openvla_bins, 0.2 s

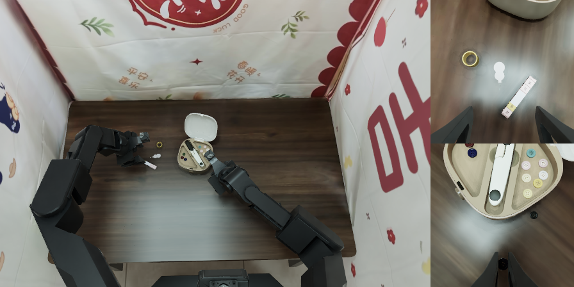R 3 106 1260, -35 -2 94, 74 -62 26, 9. L -257 36 1288, 49 26 83, 20 90 -40, 59. Camera 1254, 1 -40 -91

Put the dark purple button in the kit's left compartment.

89 106 127 131 122 123 13 128 128 128 128 128 128 152
